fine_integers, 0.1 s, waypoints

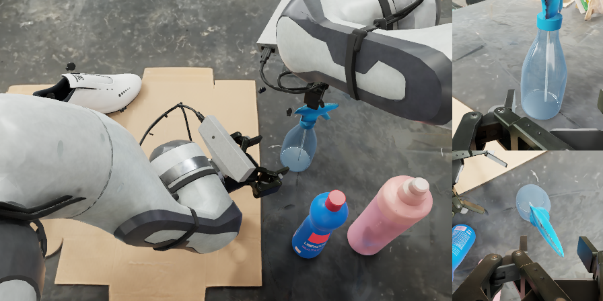R 566 -208 268, 4 -4 -100, 86 -52 6, 58. L 520 -133 121, 47 -81 -36, -86 -51 0, 88. Camera 125 0 855, 49 -4 -87, -8 -100 0
56601,-20827,26803,26885,15179,286,5768,52018,-13268,12080,19158,-10917,13160,8824

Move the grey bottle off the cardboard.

done
